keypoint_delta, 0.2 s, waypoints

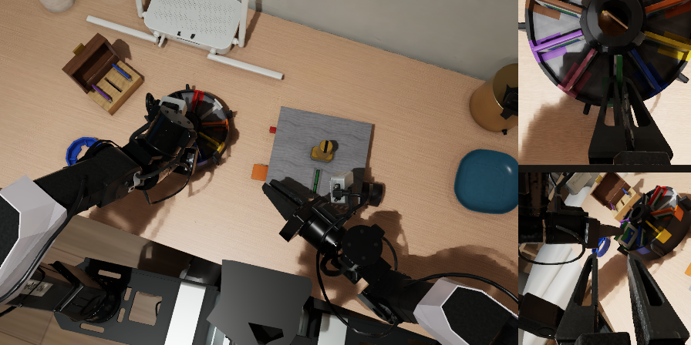R 23 747 143, -73 10 68, 49 77 41, 22. L -152 841 241, 13 88 46, 97 -1 -26, 3. Camera 929, 0 98 22, 100 0 0

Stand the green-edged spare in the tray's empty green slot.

R500500500498497498503504502 L495498501493501502501501500
